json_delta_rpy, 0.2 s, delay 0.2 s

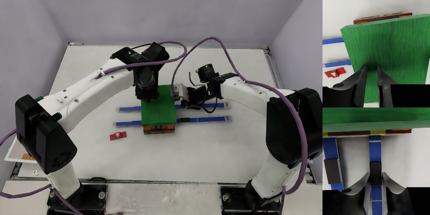R 362 -100 37, 9 59 -80, 99 6 15, 19. L 338 58 141, 36 -3 -93, -4 -100 2, 14. Camera 9 3 706, 45 1 -89, 2 -100 -1

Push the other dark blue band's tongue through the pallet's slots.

{"right": {"position": {"x": 0.1, "y": -0.3, "z": -0.1}, "rotation": {"roll": 0.3, "pitch": 0.3, "yaw": 0.2}, "grip": 0.16}}
